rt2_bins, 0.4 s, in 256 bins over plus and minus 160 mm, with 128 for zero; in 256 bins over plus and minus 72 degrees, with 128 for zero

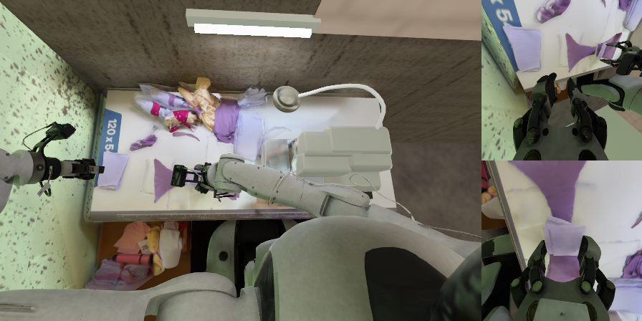R 279 292 44, 8 47 -88, 99 -17 0, 66. L 301 576 194, 13 -40 -91, -7 -92 39, 19. Camera 158 198 864, 22 -8 -97, -6 -100 7

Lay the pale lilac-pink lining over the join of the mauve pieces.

0 129 128 119 128 128 128 149 128 128 128 128 128 128 212
